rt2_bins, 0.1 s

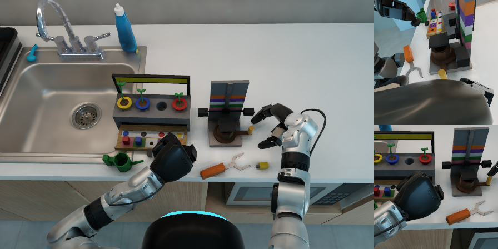R 389 -168 46, -18 86 -48, 96 5 -27, 91, tips -44 28 119, -48 130 116, -61 44 48. L 304 62 84, 63 13 -77, 26 -97 4, 15, tips 37 77 120, 38 97 115, 60 45 47. Camera 2 -2 722, 51 4 -86, 5 -100 -2

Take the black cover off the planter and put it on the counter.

0 128 128 128 128 128 128 0 128 128 128 128 128 128 128 128 128 129 127 124 128 128 128 254 128 128 128 128 128 128 128 128 128
